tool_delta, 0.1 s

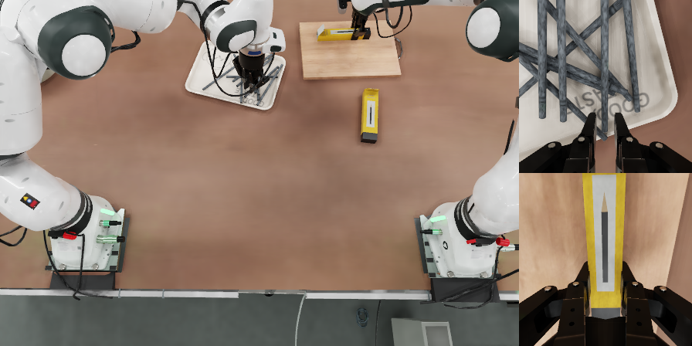R 322 996 896, -1 100 1, -3 -1 100, 30. L -41 969 659, -8 99 -10, 77 0 -64, 20. Camera 1028, -1 94 35, 100 1 0

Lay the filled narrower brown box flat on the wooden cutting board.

R497499507500500501520 L500500500500500500499
